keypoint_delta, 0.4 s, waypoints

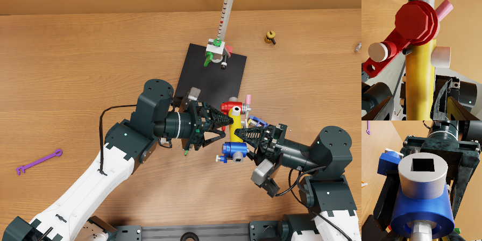R 130 654 183, -93 11 36, 3 -93 36, 28. L 100 654 204, 96 27 3, 25 -90 35, 49. Camera 928, 0 95 32, 100 0 0

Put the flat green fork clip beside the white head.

R500499500501474510499526490 L503501505499499508496508506
